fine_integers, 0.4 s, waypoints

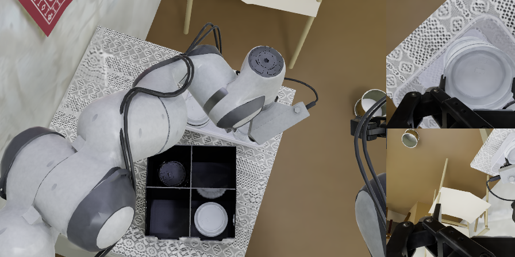R 351 -356 392, 48 0 -88, -3 100 -2, 88. L 473 -153 62, 0 0 -100, -46 89 0, 78. Camera 76 5 1221, 31 -2 -95, -5 -100 0
35063,-35562,39201,-460,26420,-182,8760,47293,-15298,6158,-7488,30500,26,7805

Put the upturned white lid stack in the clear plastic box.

35062,-35561,39201,-460,26420,-183,8760,47440,-15577,5237,-7536,30487,16,6162
